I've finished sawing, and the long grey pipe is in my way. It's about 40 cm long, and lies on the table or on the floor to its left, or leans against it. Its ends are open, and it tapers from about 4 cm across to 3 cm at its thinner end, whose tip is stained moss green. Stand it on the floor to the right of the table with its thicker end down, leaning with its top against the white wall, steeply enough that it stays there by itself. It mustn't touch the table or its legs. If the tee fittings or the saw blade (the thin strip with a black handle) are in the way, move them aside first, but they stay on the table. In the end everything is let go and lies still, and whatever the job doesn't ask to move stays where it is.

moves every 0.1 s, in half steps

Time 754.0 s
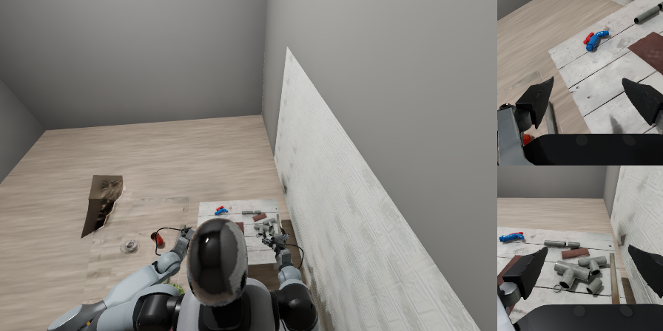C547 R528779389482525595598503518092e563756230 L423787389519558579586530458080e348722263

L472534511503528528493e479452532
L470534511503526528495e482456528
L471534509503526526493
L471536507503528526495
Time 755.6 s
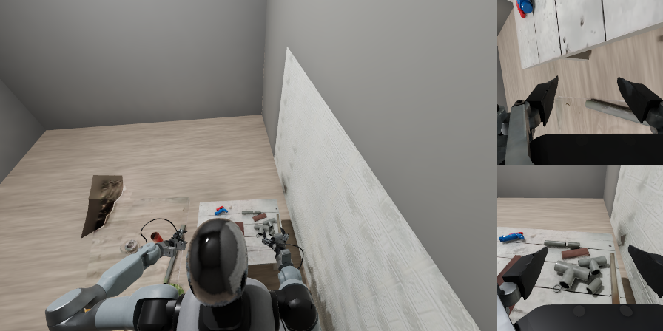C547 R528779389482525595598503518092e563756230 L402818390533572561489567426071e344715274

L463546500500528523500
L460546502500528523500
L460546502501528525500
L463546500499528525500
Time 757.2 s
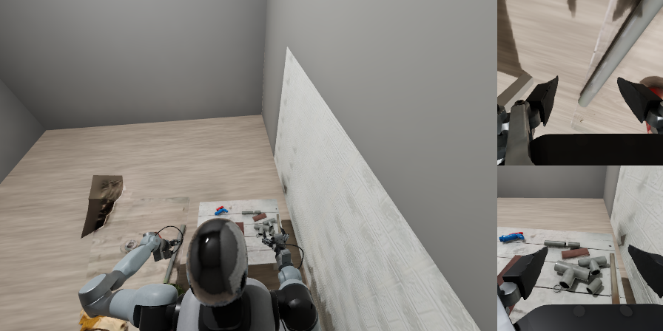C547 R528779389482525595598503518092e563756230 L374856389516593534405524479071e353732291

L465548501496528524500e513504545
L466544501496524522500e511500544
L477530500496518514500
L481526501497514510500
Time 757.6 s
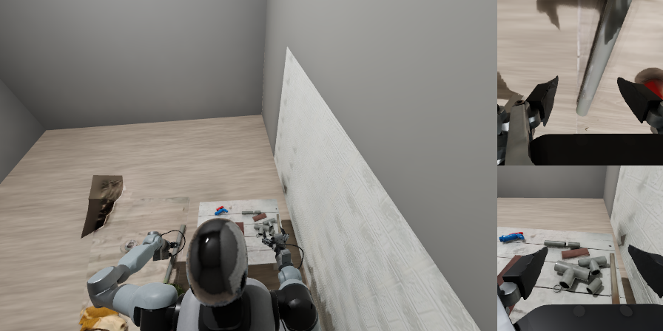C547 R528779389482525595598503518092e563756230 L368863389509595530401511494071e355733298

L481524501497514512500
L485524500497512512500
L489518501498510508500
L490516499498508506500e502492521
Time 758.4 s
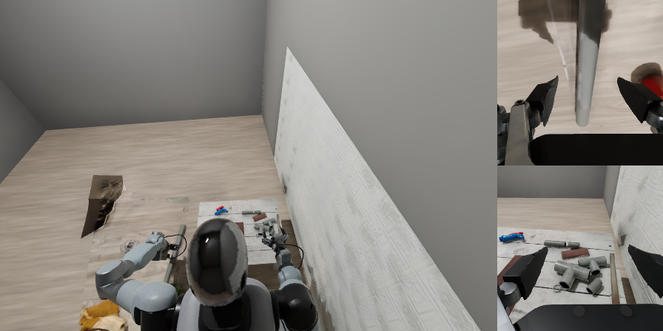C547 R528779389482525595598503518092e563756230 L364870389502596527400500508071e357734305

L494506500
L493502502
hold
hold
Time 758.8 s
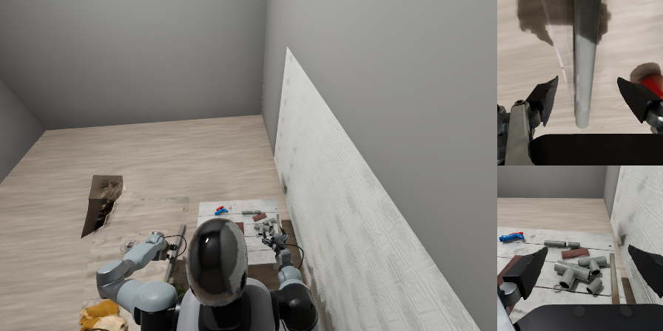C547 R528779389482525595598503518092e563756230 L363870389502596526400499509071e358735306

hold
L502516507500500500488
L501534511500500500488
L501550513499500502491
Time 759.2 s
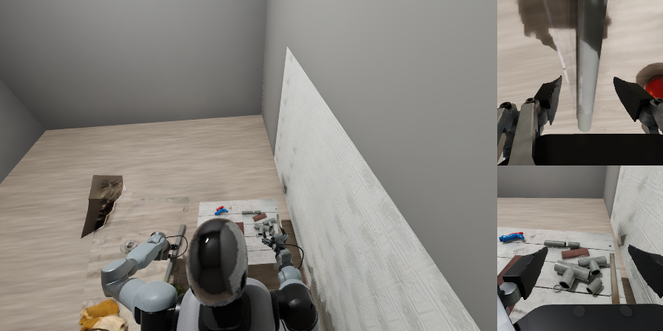C547 R528779389482525595598503518092e563756230 L364875391502596527400500510061e361738308

Re517496505 L492558514
Re521494506 L492552512
L487542509
L486532507
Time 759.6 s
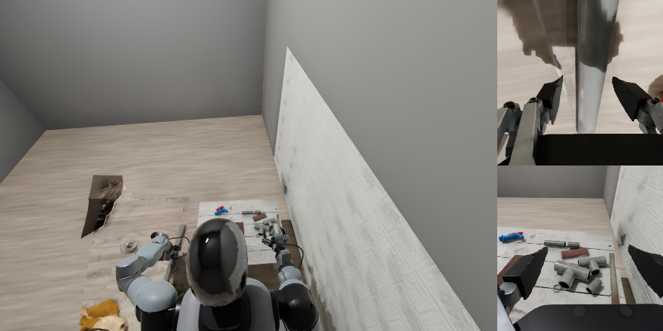C547 R528779389482526595598502518092e565755230 L364885393502596526400499510059e369744314

L490526506
L493514504502498501460
L491504502502498501460
L495500496500498500460
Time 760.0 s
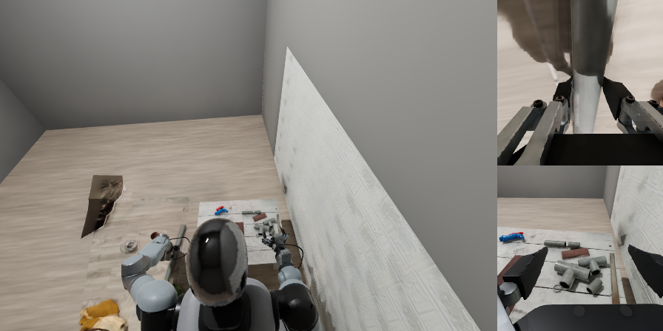C547 R528779389482526595598503518092e566755230 L364887394501596527400499509034e372746316

L497500497500500500467
L499500498500500500467
L501500498500500500467
L499486498
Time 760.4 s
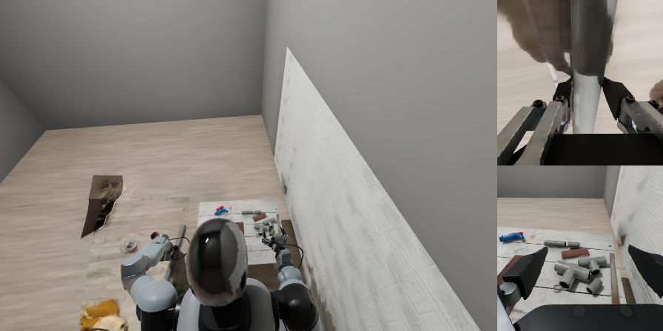C547 R528779389482526595598503518092e566755230 L363887394501596527400499509034e372746315

L498470499
L501446502e454456487
L509430505e448446486
Re512496503 L511450505
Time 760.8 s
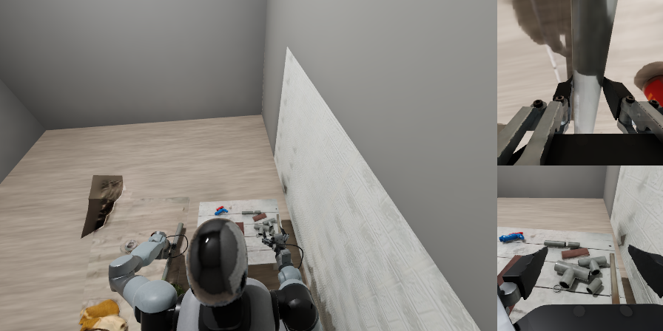C547 R528779389482526595598503518092e566755230 L362877394500596527400498508034e363738312

Re514496504 L518452501501498498490
L521440498499494496490
L518424503502492494490
L517450507501496496490
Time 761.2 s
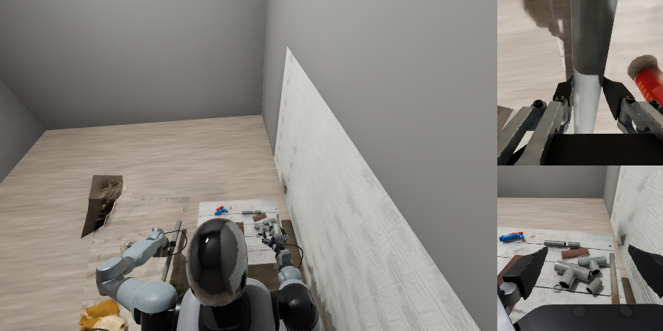C547 R528779389482526595598503518092e567755231 L363867393501596527400500504034e357732308

L526452505502494494490
L527440499502488492490e473460484
L525426499503484490490e468450479
L523450500502492494490
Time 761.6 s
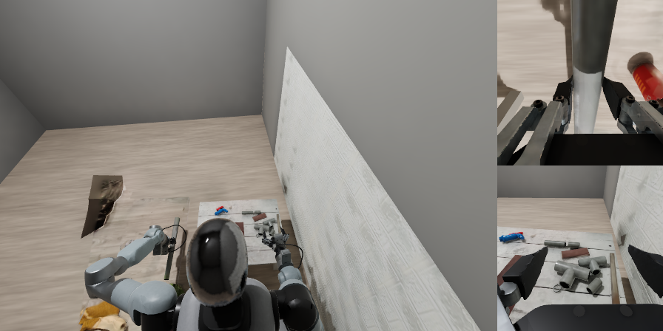C547 R528779389482526595598503518092e567755231 L367854393503596528400505495034e352724304

L529454500500490492490
L534442499499484489490
L532428503501480490490
L528450503502488492490
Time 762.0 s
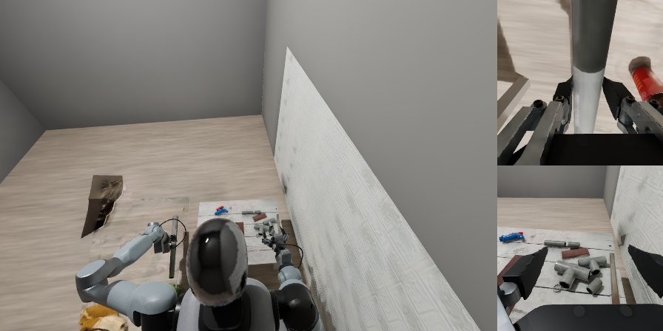C547 R528779389482526595598503518092e567755231 L373844392506596528402511483034e349720300

L531450506501490490490e490470497
L532442503497482489490e490466499
L533428509497480489490
L528454505498490491490
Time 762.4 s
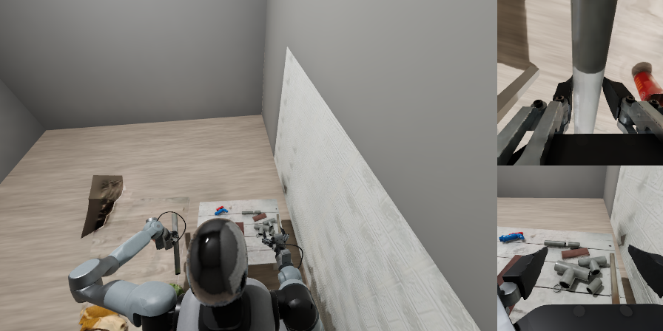C547 R528779389482526595598503518092e567755231 L379833392510596527406518471034e347715299

L529454508498490491490
L534444505493484488490
L542428513494482484490
L525454513498490491490
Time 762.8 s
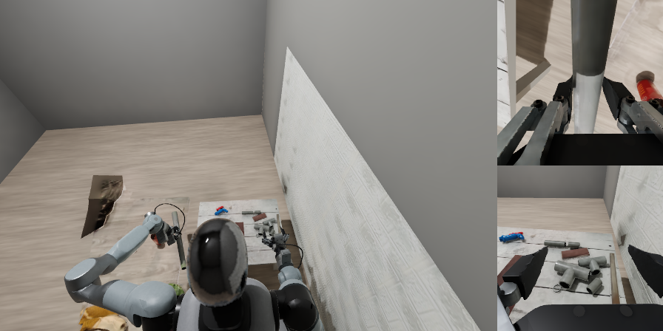C547 R528779389482526595598503518092e567755231 L385823393515596524411524460034e347713299

L526460511498490493490
L541452509493484488490
L553436519494482484490
R491494502501498502500 L553442519493482486490
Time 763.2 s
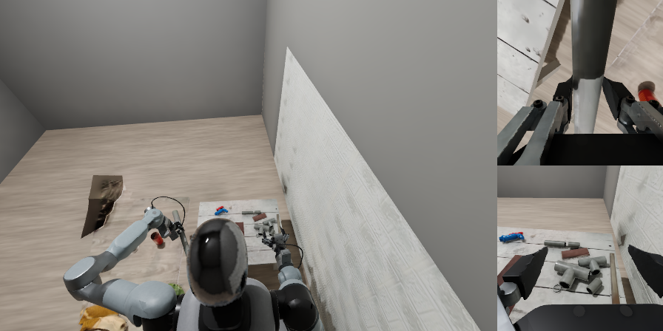C547 R528779389482525595598503518092e567755231 L393813395521596521419529449034e347711300

R482486505502496507500 L555446519492480485490e504490522
R475482508504494507500 L559448520492482485490e506490524
R468474510508490510492 L555450517491482487490
R460472510508488515492 L558454516491482487490
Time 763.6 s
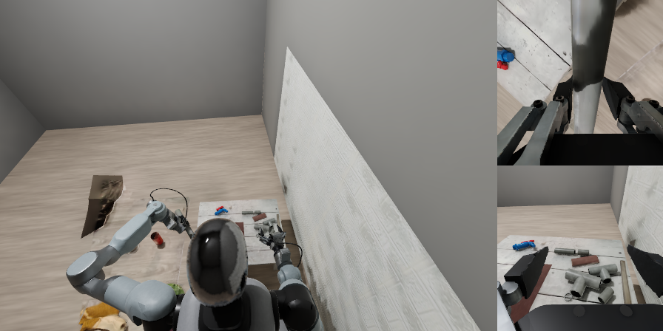C547 R522774391475520595597509524089e568756233 L405804398528595517431532435034e348710305

R459472512507488514494 L561450519492482485490
R475484508504494507500 L538468514496490491490
R475480510506492510500 L536470514496490493490
R462474510507490514500 L546462513491484489490
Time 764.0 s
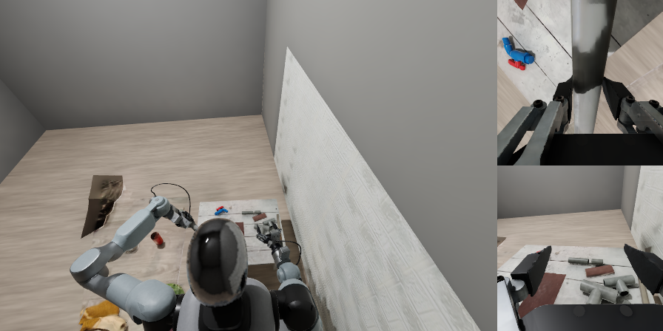C547 R516770392468514594594516530085e568758235 L414797400533593515440533427034e349711309

R455466513508488517500 L563448521492482485490
R471480509506492510500 L535468516496490491490
R473480509506492510492 L536472514494490492490
R461474508507488514492 L546464515491484489490
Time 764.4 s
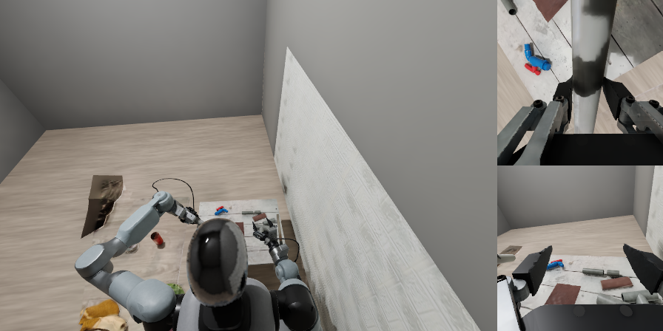C547 R509764394460506591590523538081e567761239 L423790402539591513451532419034e351712313

R453466512508488517494 L562450523492482485490
R473480509506494510500 L536468514494490492490
R471478507506492510500 L538470514494490492490
R462472508507488514500e503514528 L547464517491484489490
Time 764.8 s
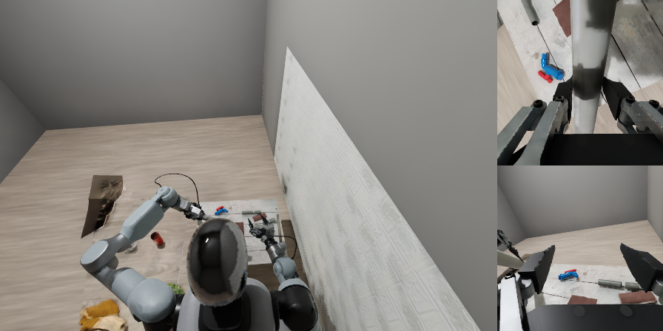C547 R502759396454498589585529545077e566764243 L432783405544589512462530413034e354712318

R455464513510486517500 L561452521490482485490
R471482507506492510500 L536470514494490492490
R473484507504492509492 L536472514494490492490
R462472508507490514492 L549464517491484489490e514490526
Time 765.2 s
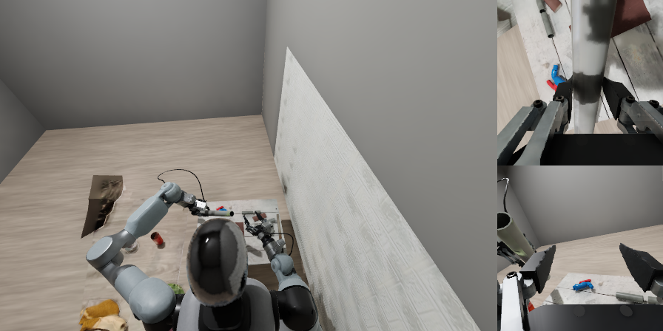C547 R495753397448490585579534552074e565766248 L442776408549586510473527407034e357713322

R456462511510488517494 L563452521490482485490e516488531
R471480507506492510500e503510526 L534472513494490492490
R475484508504492507500e507508527 L530480510493490494490
R473480507504492509500 L536476512492488492490
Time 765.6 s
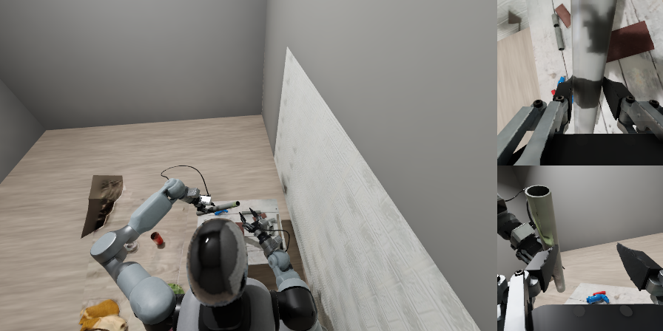C547 R489748399444482581572538558070e564769254 L450770411554584510484522404034e359712326

R471478507506492510500 L544468514492490490490
R476482504504494509500 L531472515494490492490
R482488504502494507500 L524480511495492495490
R485488502503496505500e509502519 L520482510497494495490e505486512
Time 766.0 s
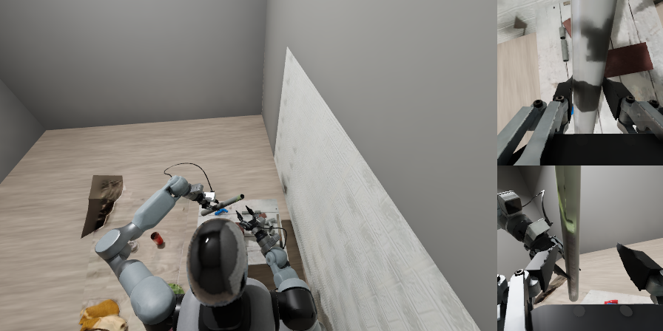C547 R485744399442476578567540562070e563771257 L457766413558581509491518402034e362712330

R487490503503496505500e514500518 L516484509497496495490e504484509
R487494503 L512488508499496498490
R489496503501498502500 L513492506499496498490
R491494502503498503500 L515490504499496498490
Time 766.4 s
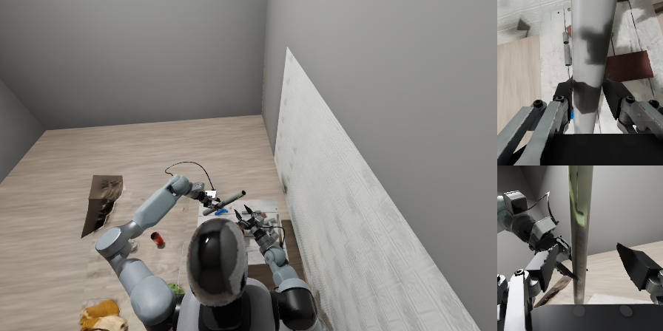C547 R483743400441474577565541564070e564771260 L459764414559580510494516402034e362711331

R491494502503496505500 L515488504497496497490
R491494502 L514486504
R494496500e508500508 L507490504
R496498501e511498507 L503494503
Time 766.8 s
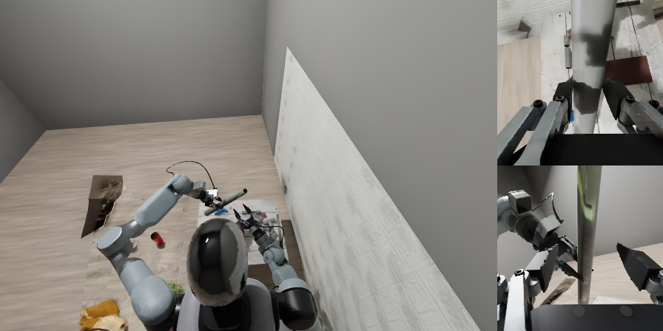C547 R482742400441472576564541565070e564771261 L461763414560580510495515401034e363711332

L501496502
L501496502
L500496500
hold
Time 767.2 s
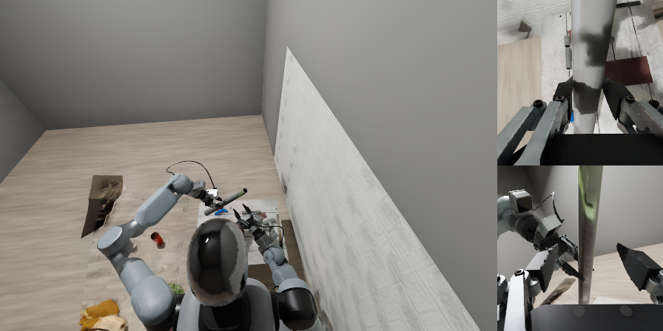C547 R482742400441472575564541565070e565771262 L461763415560579510496515401034e363710332

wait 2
R492496512
R482490526
R474484534
R472486534
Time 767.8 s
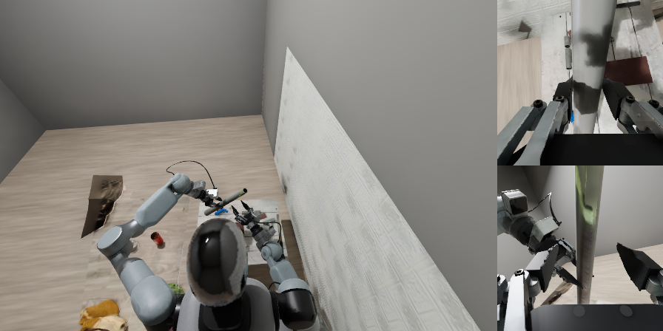C547 R478740405441472576564541565070e563773268 L461763414560579510496515401034e363710332

R476488529
R485494519e508502531
R488494513e513498528
R488496513
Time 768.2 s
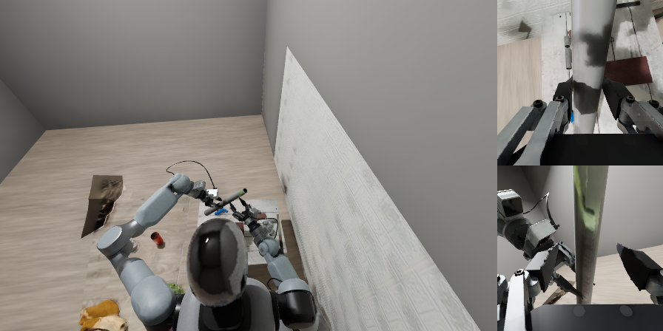C547 R475738409441472576564541565070e562774274 L461763414560579510496515401034e363710332

R488494513
R490496514
R491496512
R489496511e509498521
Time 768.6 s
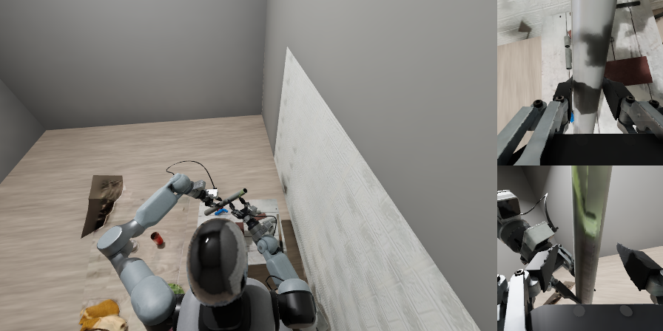C547 R474737412441472576564541565070e561775277 L461763414560579510496515401034e363710332

R489496511e510498523
R492498506
R497500503500500500460
R500502500500500500460
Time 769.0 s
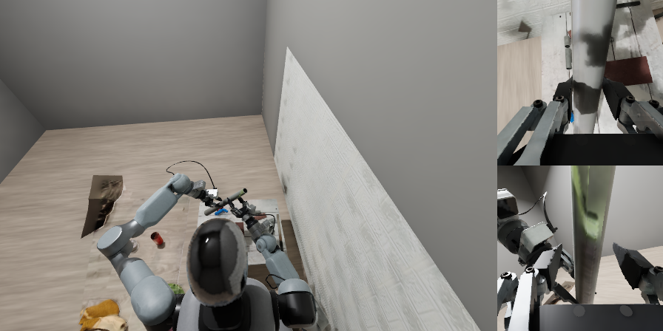C547 R472737413441472576564541565052e563774280 L461763414560579510496515401034e363710332

R500500500500500500460
R500500500500500500460
R500500500500500500469
R500500500500500500469
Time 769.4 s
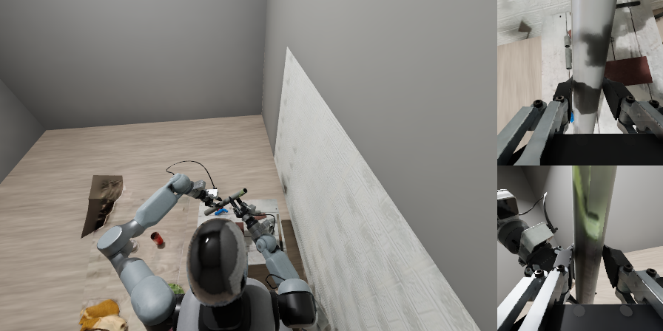C547 R472737413441472575564541565032e563774280 L461763414560579510496515401034e363710332

R500500500500500500469
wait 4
L501500502500500500537
R498498499498498501490 L501502502500500500537
L487484501500500500533
R500494500 L472468497500500500516
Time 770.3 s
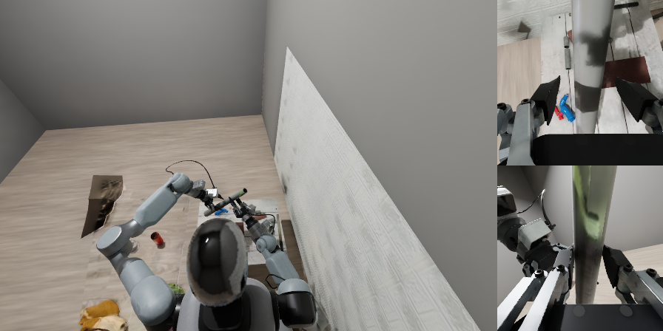C547 R472738413440473575563542565032e563774280 L461762414560579509495515401066e363710332

R512490503500504500490 L459450497
R523488506499508498490e517494498 L458446493
R524492504497508497490e517494498 L466456495e481462487
R538494506493514496490 L469462498e483462487
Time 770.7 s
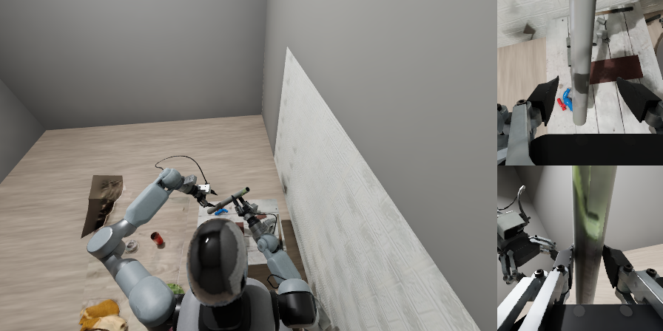C547 R477736415445475580568542560032e565774279 L452750413561579510495516401069e359704328

R557490511491522494490 L468468495
R542488507495514496490 L478482498
R542486507495512496490 L491498502
R559490512491520494490 L500504500
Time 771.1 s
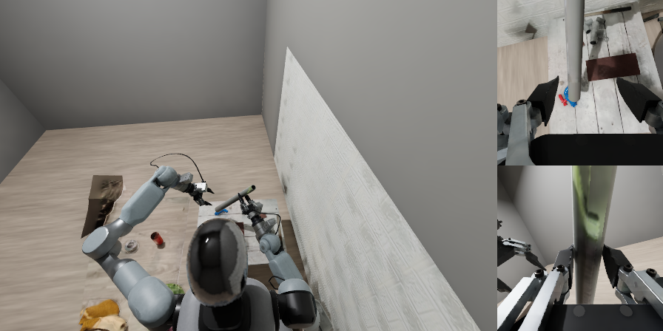C547 R487734418455481587576542549032e565773277 L449746413560579510495516401069e358701327

R565484512491522494490 L500504500e496480499
R562482509491522494490 L500504500e496476499
R568484510491524494490 L493504502
R564482509493522494490 L498504501
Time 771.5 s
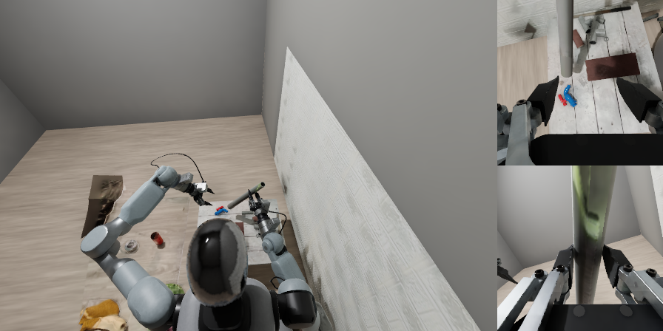C547 R501731420470489595586540532032e565773275 L449747413560579510495516401069e357698327

R564484509493522494490
R568486510491524494490
R564484509491522494490 Le497478497
R564482509493522494490 Le497478497
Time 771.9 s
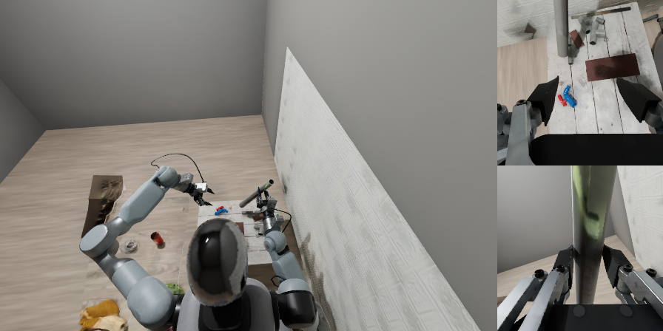C547 R515730423485496599592537515032e563774276 L449747413560579510495516401069e357697327

R568484508494524492490
R564486507493522494490e508498523
R564486507493522494490e514496526
R566490508492522492490
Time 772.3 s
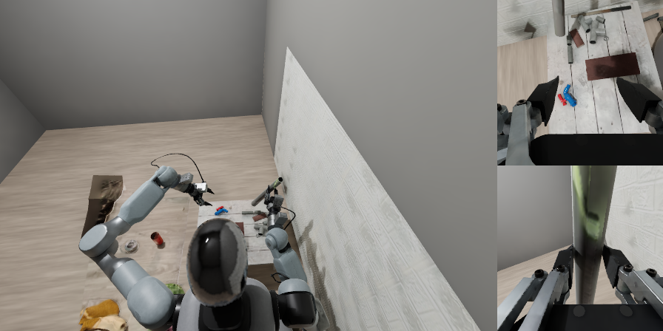C547 R529728424503502600594533497032e563774281 L449747413560579510495515401069e357696327

R561492506494520492490
R565494505494522492490 Le499482498
R569500506492526492490e513494535 Le499482498
R561500506493522494490e524490535
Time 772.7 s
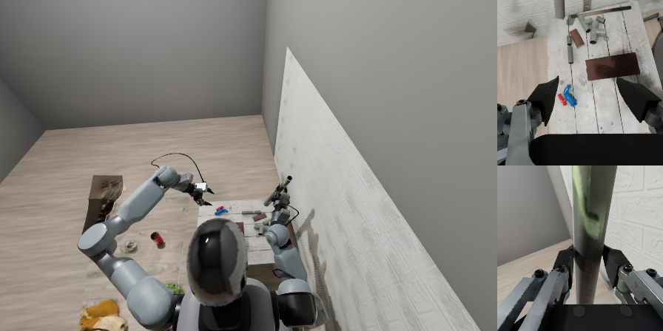C547 R543727425520506598594528479032e563774285 L449747413560579510495516401069e357694327

R546506506493518494490
R540512505491516494490
R534512505493514496490e515492523
R528510503495512496490e525488521
